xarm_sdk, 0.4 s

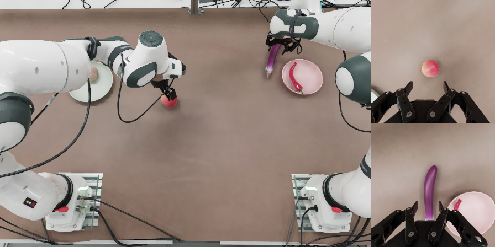R 660 -403 68, 0 0 -100, -37 -93 0, 64. L 407 140 129, 0 -1 -100, -70 -72 1, 88. Camera -44 29 1042, 32 1 -95, 0 -100 -1
right.set_servo_cartesian([660.3, -402.9, 68.1, 179.9, 0.0, -21.5])
right.set_gripper_position(614)
left.set_servo_cartesian([407.4, 140.2, 128.6, 179.4, -0.4, -44.3])
left.set_gripper_position(843)

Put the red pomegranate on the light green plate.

right.set_servo_cartesian([662.3, -402.9, 64.9, 179.8, 0.1, -21.6])
right.set_gripper_position(611)
left.set_servo_cartesian([419.6, 121.9, 95.7, 179.9, 0.3, -43.8])
left.set_gripper_position(847)
